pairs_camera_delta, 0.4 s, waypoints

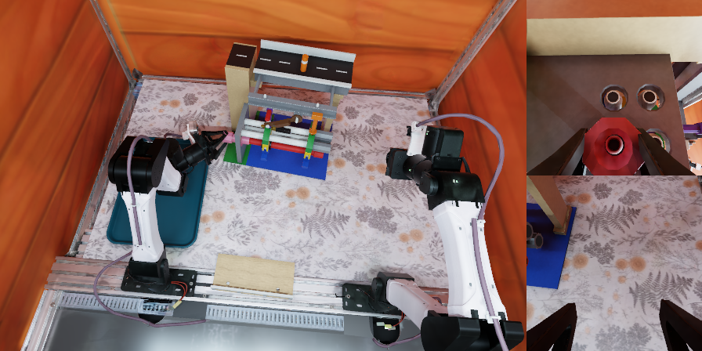R 348 -44 806, 4 -26 96, 100 7 -2, 59. L -122 -123 1010, 81 -52 28, 1 -46 -89, 34. Camera 940, 2 -47 -88

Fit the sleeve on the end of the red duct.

R: position x=+0 y=+0 z=+0 grip=+1 | L: position x=+15 y=+4 z=+1 rotation rx=-1.4 ry=+0.6 rz=+0.2 grip=-34
